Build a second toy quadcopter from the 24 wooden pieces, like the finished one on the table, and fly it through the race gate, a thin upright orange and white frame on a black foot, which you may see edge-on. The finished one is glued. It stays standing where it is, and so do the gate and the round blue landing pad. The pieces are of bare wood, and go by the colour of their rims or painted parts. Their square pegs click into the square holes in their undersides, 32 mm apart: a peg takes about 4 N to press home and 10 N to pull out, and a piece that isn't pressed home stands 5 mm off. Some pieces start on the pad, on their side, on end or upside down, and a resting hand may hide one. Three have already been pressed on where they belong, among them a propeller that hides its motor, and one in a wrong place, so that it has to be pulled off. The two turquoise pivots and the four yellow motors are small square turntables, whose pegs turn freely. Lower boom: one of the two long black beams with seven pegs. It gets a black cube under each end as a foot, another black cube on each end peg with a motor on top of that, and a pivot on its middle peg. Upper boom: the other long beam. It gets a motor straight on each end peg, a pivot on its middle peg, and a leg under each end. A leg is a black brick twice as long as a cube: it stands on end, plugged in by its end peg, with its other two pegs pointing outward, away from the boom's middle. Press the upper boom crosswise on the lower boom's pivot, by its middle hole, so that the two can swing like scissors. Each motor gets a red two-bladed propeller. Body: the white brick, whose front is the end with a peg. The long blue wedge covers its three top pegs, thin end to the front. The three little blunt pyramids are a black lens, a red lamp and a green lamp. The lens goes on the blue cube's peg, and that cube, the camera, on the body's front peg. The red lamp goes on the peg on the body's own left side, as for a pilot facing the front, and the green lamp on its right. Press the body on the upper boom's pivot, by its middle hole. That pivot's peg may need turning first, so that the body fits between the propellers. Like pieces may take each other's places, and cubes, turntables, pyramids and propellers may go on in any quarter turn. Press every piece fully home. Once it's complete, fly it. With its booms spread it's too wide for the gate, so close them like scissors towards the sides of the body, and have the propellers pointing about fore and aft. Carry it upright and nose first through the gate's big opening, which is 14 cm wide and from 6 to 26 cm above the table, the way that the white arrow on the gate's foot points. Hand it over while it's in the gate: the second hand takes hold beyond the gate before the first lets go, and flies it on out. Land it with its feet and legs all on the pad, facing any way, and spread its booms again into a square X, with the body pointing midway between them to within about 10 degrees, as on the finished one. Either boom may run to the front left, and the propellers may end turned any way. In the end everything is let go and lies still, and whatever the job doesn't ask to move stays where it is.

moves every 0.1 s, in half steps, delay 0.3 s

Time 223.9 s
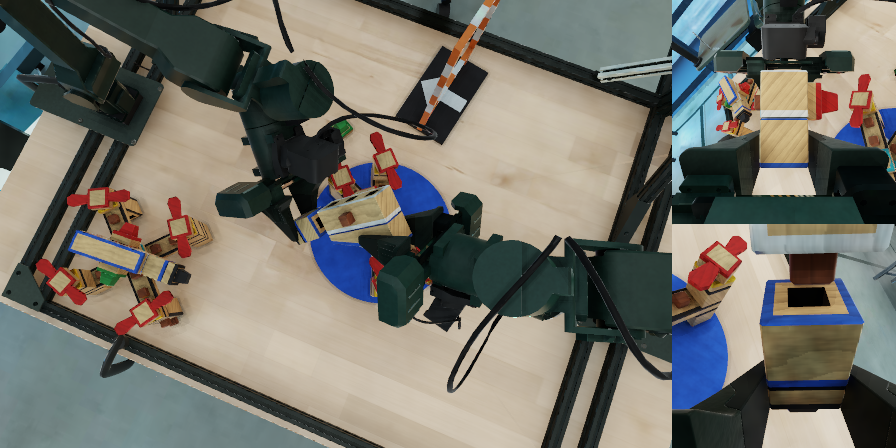C582 R487649269523554419440442445031 L508627267421550535561557555032

R504492500
R504494500
R504496500
R504494500
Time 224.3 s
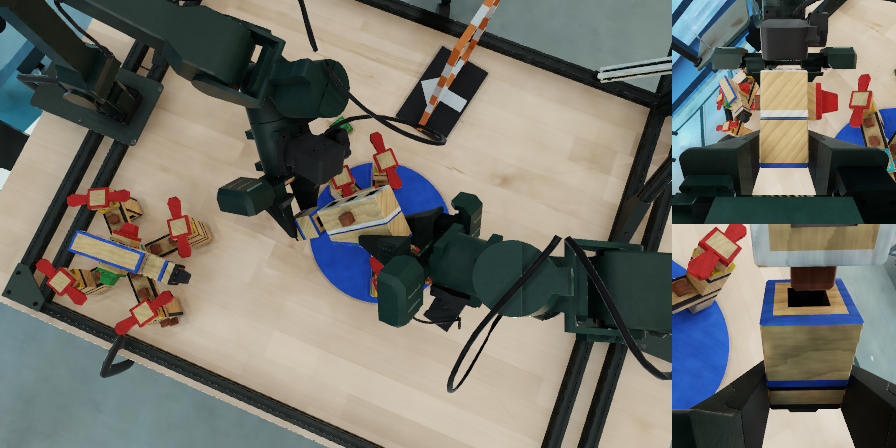C582 R487648270517558421441442445031 L508627267421550535561557555032

R504494498
R502494499
R500496500502496499490
R497492499506492500490
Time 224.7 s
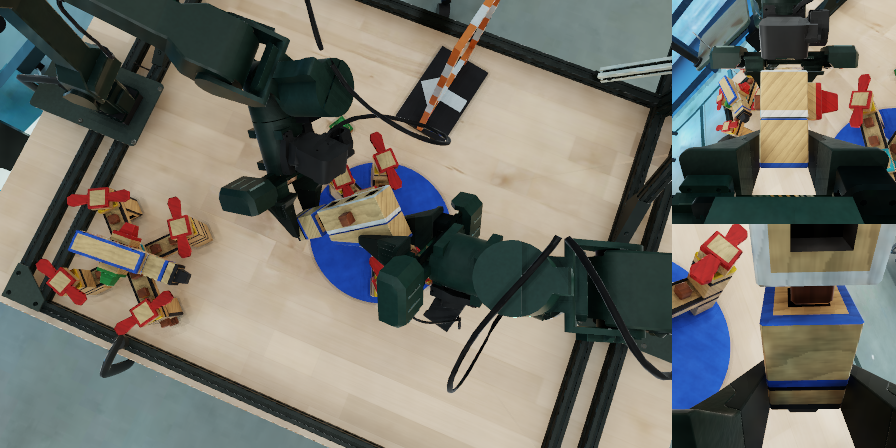C582 R488647270517559421441442444031 L508627267421550535561557555032

R499496498502498499490
R505498496495506498490
R504500500490510497490
R503502503491510499490
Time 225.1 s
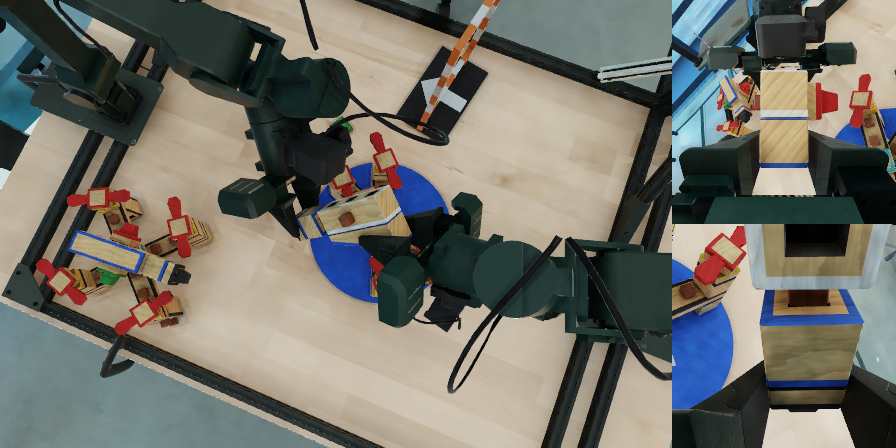C582 R488647270519560422442443442031 L508627267421550535561557555032

R500500506498502501490
R496496506504494500490
R496496502508490499490
R499496498508490499490
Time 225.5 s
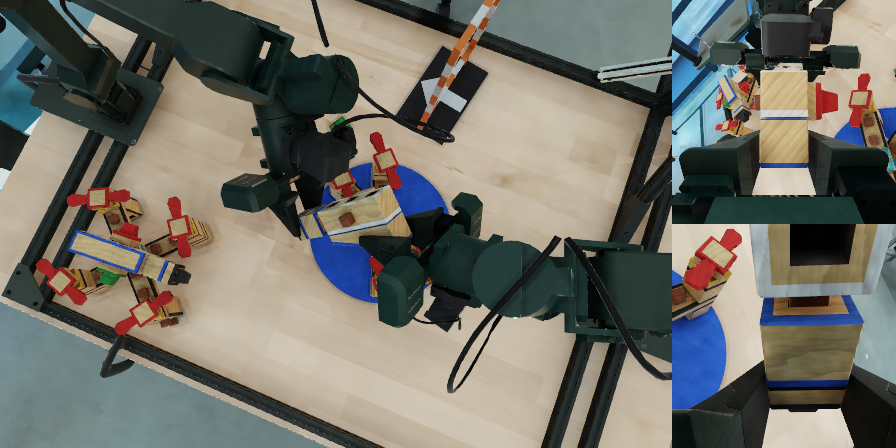C582 R488647270515557419439441447031 L508628267421550535561557555032

R503498497497502499490
R501500497489514500490
R504500498493508499490
R502498499504496498490
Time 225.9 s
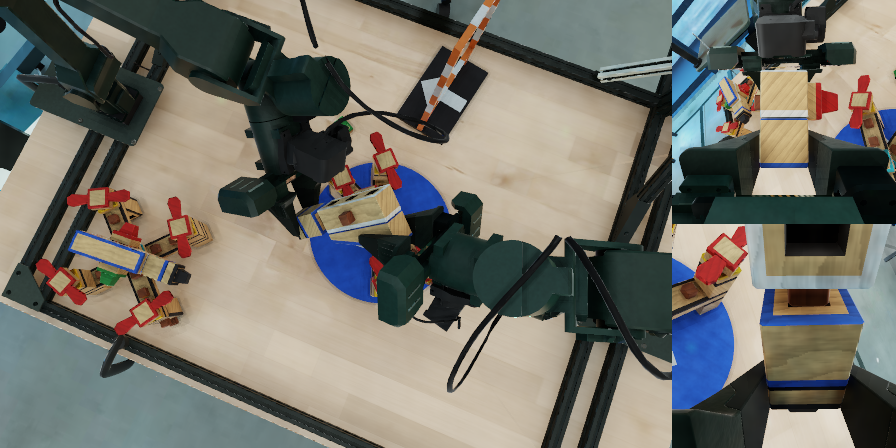C582 R488646270519560422442443442031 L508627268421550535561557555032

R502498499504494500490
R502494499 L501502497
R504492500
R504492500 L500504500
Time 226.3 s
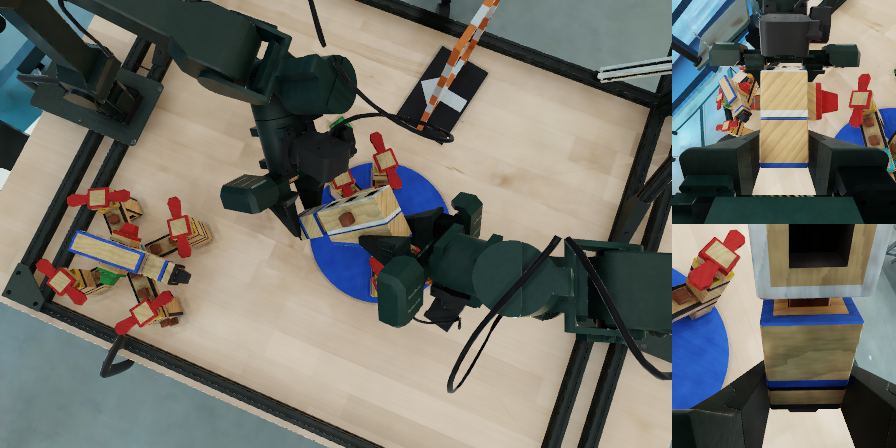C582 R488646270517558420440442445031 L508628267421550535561557555032

R506492500 L500504500
R506492500498500496490 L499506498499498498490
R508488499 L499508498
R507490501 L500506500
